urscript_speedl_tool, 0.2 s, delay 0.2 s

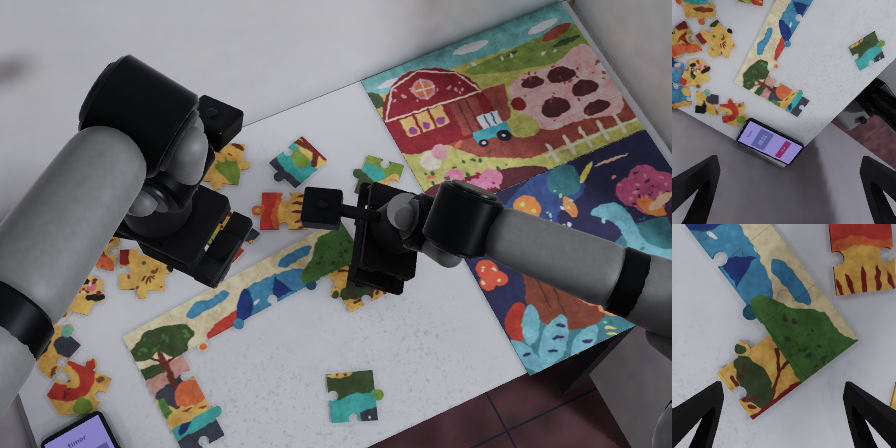R 28 1038 423, -40 92 7, 13 -1 99, 76. L -143 781 321, 3 100 -1, 89 -3 -45, 89. Camera 1095, 0 91 41, 100 0 0

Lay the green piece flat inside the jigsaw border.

speedl(in_tool([-0.001, 0.132, 0.005, -0.07, 0.05, 0.15]), a=5) # right
rq_move(39) # right
speedl(in_tool([0.000, 0.000, 0.000, 0.00, 0.00, 0.00]), a=5) # left
rq_move(2) # left
